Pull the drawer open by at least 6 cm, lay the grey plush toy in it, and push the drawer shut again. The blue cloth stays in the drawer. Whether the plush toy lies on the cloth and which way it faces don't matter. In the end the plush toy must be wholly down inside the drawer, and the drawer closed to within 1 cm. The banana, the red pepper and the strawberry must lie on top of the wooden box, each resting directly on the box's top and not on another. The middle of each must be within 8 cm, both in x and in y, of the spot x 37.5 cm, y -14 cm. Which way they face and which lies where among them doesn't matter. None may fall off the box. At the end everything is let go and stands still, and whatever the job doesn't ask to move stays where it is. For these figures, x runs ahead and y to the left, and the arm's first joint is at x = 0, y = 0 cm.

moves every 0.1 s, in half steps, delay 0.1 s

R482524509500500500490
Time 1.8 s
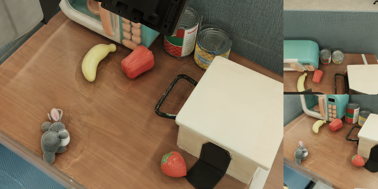C556 R506596344540564565585501447074

R467548516500498500490
R437590527498498502500
R418626532494498504500
R410642539494498502500
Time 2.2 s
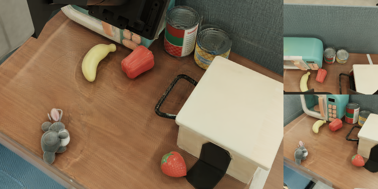C556 R500603347538564567587500450065

R416640542496502500500
R424630548500504500500
R429628552502506500500
R438614545504508500500
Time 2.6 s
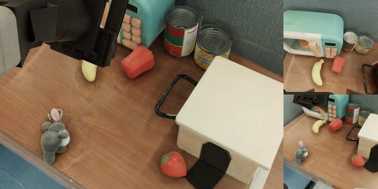C556 R483625353533568565590499456064

R448598537506508500500
R469564528508510498500
R485540519508510498500
R497522510506510498500
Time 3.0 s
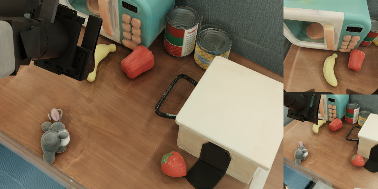C556 R474639359532568566590499457064

R502520500502508500500
R502524492496506500500
R501528486492504500500
R501530484492504500500
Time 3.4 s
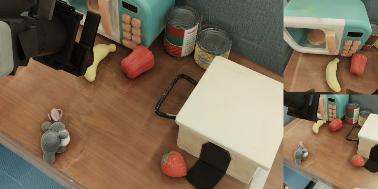C556 R473638361534565568589501455064

R501530484492502498500
R499526484492502498500
R499520488494502500500
R498508496
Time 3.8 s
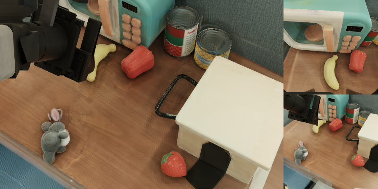C556 R474641360535566566589499453064

hold
hold
hold
R510498534504498500500
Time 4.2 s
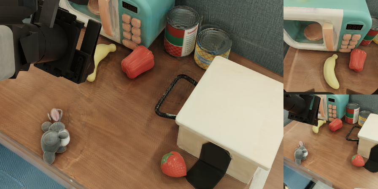C556 R474642360535567566588500453064

R519494567510496499500
R528508585510498499500
R533508594514498499500
R530514575512498499500
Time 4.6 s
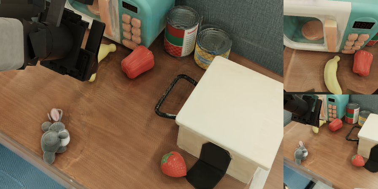C556 R475647365536568564588498453064

R523522553508498500500
R514514535506496500500
R511506529506496500500
R509490528508498502500
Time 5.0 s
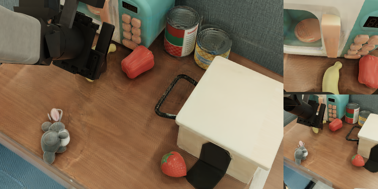C556 R478654369536569563588497452064

R509484526508498502500
R507482524508498502500
R507484524508498502500
R507484524508498502500
R507484522506498502500
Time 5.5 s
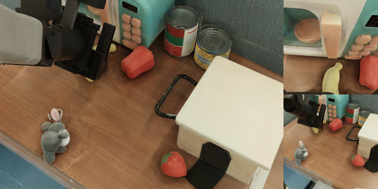C556 R478655370536569563588498452064

R505484520506498500500
R503488514
R500494506
hold
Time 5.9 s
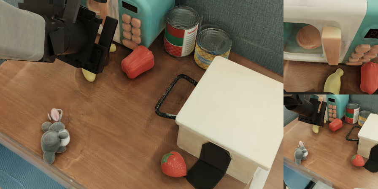C556 R479653373536567565588500453064

hold
hold
R500500498500500500460
R500500498500500500460
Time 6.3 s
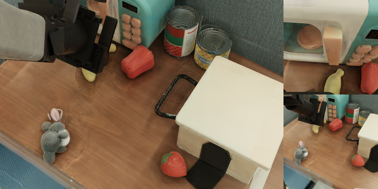C556 R479653373535567566588499453057

R500500498500500500460
R502500498500500500467
R502500498500500500468
R500500498500500500468
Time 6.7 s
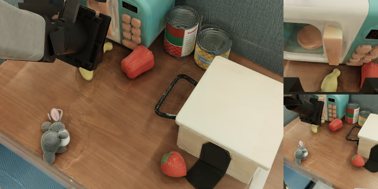C556 R479653373535567566588499453034

R503476482500500500468
R506450466
R535418434
R559400409
R595418393492502500490
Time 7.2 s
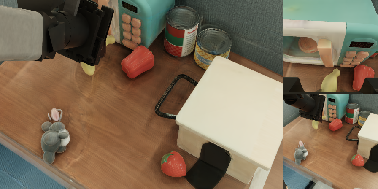C556 R482643370536564568588501452033

R611446390486500501490
R615474390480496503490
R609476396482490505490
R606458411488488505490
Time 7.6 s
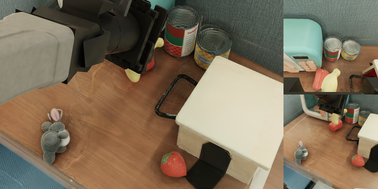C556 R505631354542564564584500445033

R604438423494486504490
R605432429498484502490
R605438429498484504490
R599458429494484506490
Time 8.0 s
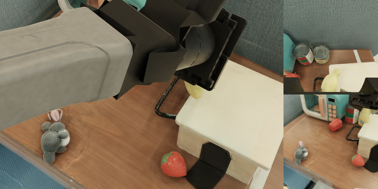C556 R529619340545563563582499443033

R593474429493484510490
R565514445493484510490
R546550460495486510490
R509578482495486512490
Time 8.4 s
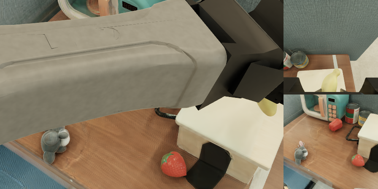C556 R549614327545564562582498443033

R492586496497488510490
R484566505498490506490
R488544507500494502490
R499520510
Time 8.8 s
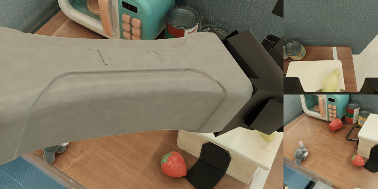C556 R549625325539568562584501446033

R498512508
R496512506
R492514504
R490516504
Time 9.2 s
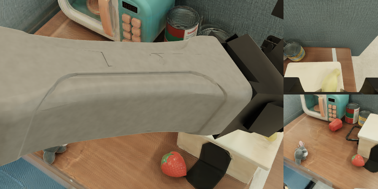C556 R550625325540566563585499447033

R490516504
R490516503500498504517
R492512502500498502517
R494506502500498502516
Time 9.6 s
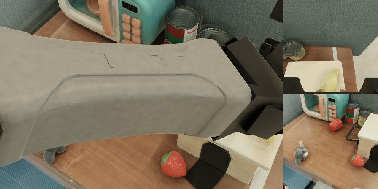C556 R549626325539567563585500447041

hold
hold
hold
hold
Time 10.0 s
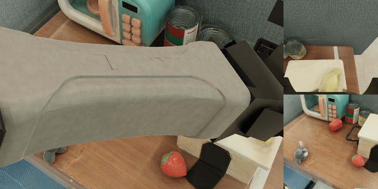C556 R549627325538567564585501448048

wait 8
R494470490
R487442481
R445420487
R404404495502502500500
R369442523504506502500
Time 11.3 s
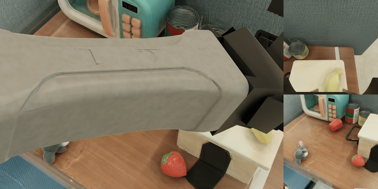C556 R546620325538567564586501449048

R350498550504508508500
R349566560501514518500
R365590561499520520500
R385576562503526512521
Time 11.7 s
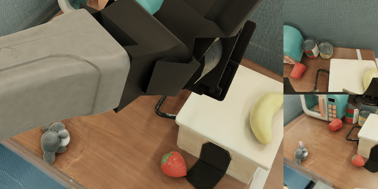C556 R520619336532567567589504454048

R397552569510530501521
R412544573516532497510
R421546570518532497500
R454552550516532497500
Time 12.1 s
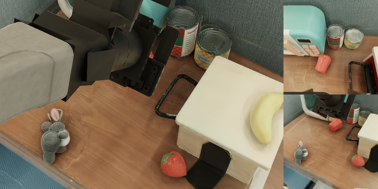C556 R496631348528570566588508454069

R480560535512530497500
R507546516510526497500
R518526505510522496500
R520504503512516495500
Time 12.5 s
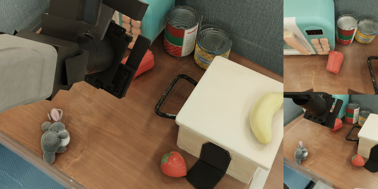C556 R489641353533569565585509447069

R516498501510512496500
R512500497506510498500
R510504494502510498500
R509506490502508500500
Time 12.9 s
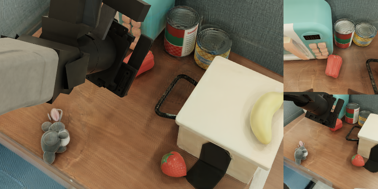C556 R491640355536565567583510445069

R507508490500508500500
R505506490500506500500
R506502494
R506498498
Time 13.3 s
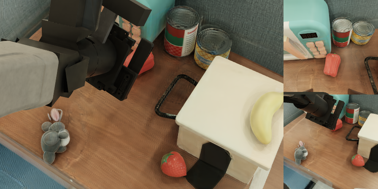C556 R491641354537566566582510444069

R504496500
hold
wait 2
R518492531506498498500
R537488560510496496500
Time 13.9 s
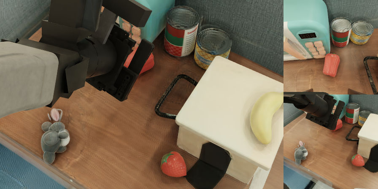C556 R491641354538565566581510443069

R552504577510498496500
R558514585510498496500
R541526568506496498500
R525538551502494500500
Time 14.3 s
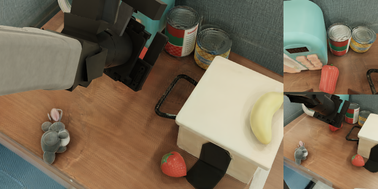C556 R498645362540564565580510441069

R512532533500494500500
R507526526500494500500
R507510522
R507498522504496500500
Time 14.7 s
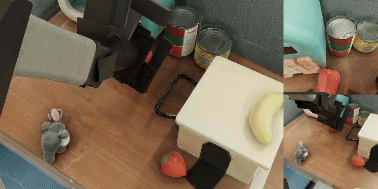C556 R500652364539566564580509441069

R505494520
R505496518
R505496516
R505496516
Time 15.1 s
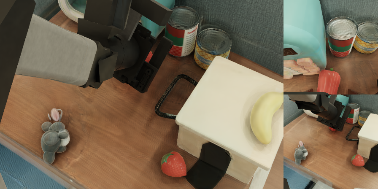C556 R500652365539566564580509441069

R505496514
R502498508
hold
hold
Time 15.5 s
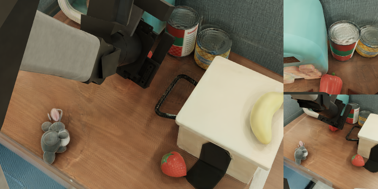C556 R501651367538565566581510442069

hold
hold
hold
R500500498500500500460
R500502498500500500460
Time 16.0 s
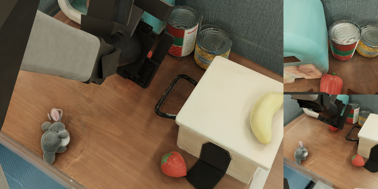C556 R501652367538565566581510443062

R500500498500500500460
R500500498500500500463
R500502498500500500464
R500500498500500500464
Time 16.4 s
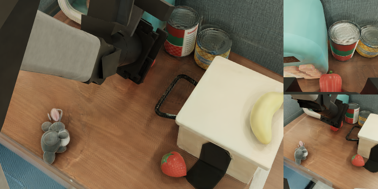C556 R501652367538565566581510443037

R502472498
R504442496
R529400477
R556362459502498498490
R587364432502496498490
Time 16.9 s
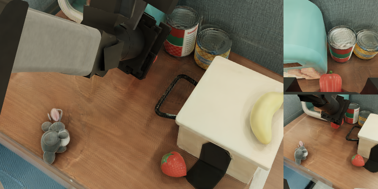C556 R503644366538565566581511443037

R598390411496492500490
R591428397488486505490
R581452394484482509490
R565466407488480509490
